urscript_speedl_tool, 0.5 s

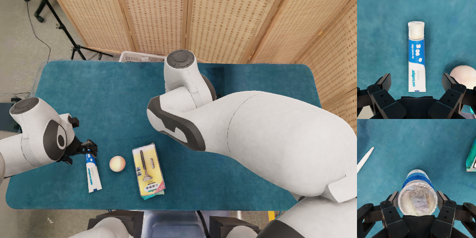R 10 723 312, 0 100 0, -86 0 -52, 62. L -362 777 133, 7 97 -25, 96 0 28, 85. Camera 863, 1 93 36, 100 -1 0

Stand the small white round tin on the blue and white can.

speedl(in_tool([0.000, 0.000, -0.081, 0.00, 0.00, 0.00]), a=5) # right
rq_move(1) # right
speedl(in_tool([0.000, 0.000, 0.000, 0.00, 0.00, 0.00]), a=5) # left
rq_move(0) # left
